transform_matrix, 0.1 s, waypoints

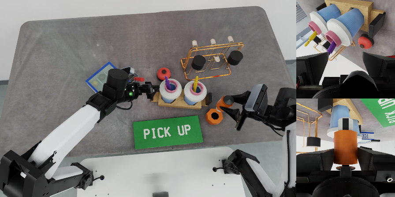R 222 -256 181, 52 68 -52, -79 61 1, 42. L 314 8 163, 38 -73 -57, 34 68 -65, 68. Camera 35 33 796, 35 -2 -94, -8 -100 -1
right matrix: -0.327 -0.789 0.520 0.222 -0.400 0.614 0.680 -0.256 -0.856 0.014 -0.517 0.181; gripper: 0.042
left matrix: -0.861 0.339 0.379 0.314 -0.056 0.678 -0.733 0.008 -0.506 -0.652 -0.565 0.163; gripper: 0.068

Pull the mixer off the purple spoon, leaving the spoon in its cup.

right matrix: -0.305 -0.804 0.511 0.213 -0.393 0.595 0.701 -0.265 -0.867 0.013 -0.497 0.123; gripper: 0.027
left matrix: -0.910 -0.112 0.400 0.316 -0.342 0.748 -0.569 0.023 -0.235 -0.654 -0.719 0.158
